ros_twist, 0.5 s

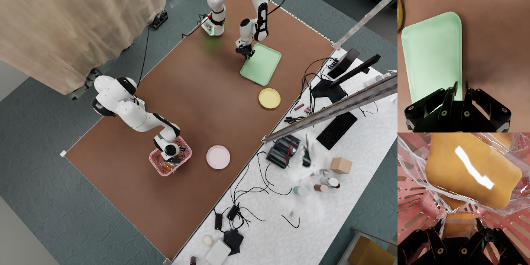R 475 -551 32, -13 7 -99, -83 -56 7, 89. L 402 495 20, 33 7 -94, -92 -20 -34, 26. Camera 724 -554 1405, -14 16 -98, 75 66 0

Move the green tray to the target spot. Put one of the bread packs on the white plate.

right_twist: {linear: {x: -0.001, y: 0.000, z: 0.000}, angular: {x: 0.00, y: 0.00, z: 0.00}}
right_gripper: {position: 0.089}
left_twist: {linear: {x: 0.000, y: 0.000, z: 0.000}, angular: {x: 0.00, y: 0.00, z: 0.00}}
left_gripper: {position: 0.025}
